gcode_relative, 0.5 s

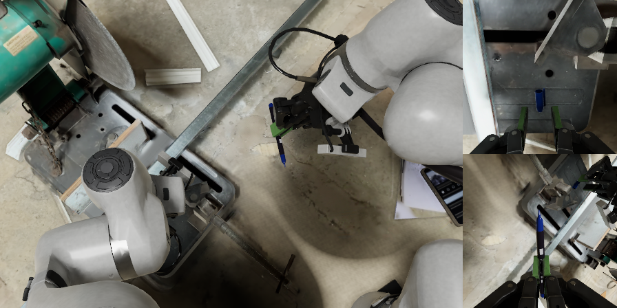R 409 -200 288, 19 47 -87, 33 80 50, 7. L 425 88 115, -1 1 -100, -93 -36 0, 34. Camera 184 43 1000, 30 -19 -93, -53 -85 0

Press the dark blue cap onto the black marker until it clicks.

T1 G91 G1 X0.3 Y-0.9 Z-1.1 A-0.1 B0.3 C0.0 S0.0
T2 G91 G1 X0.0 Y0.4 Z-10.9 A0.1 B-0.1 C-0.5 S34.0
